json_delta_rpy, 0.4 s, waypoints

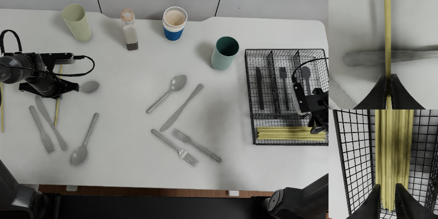R 234 -451 55, -26 -1 -97, 97 0 -26, 14. L 331 317 22, 6 0 -100, 2 -100 0, 4. Camera -1 -1 845, 33 -1 -94, 1 -100 2

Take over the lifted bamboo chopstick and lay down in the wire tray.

{"right": {"position": {"x": 9.8, "y": 66.0, "z": 43.2}, "rotation": {"roll": 3.4, "pitch": -7.7, "yaw": -12.5}, "grip": 0.28}, "left": {"position": {"x": -5.2, "y": -28.3, "z": 54.1}, "rotation": {"roll": -4.9, "pitch": 0.8, "yaw": -0.2}, "grip": 0.00}}
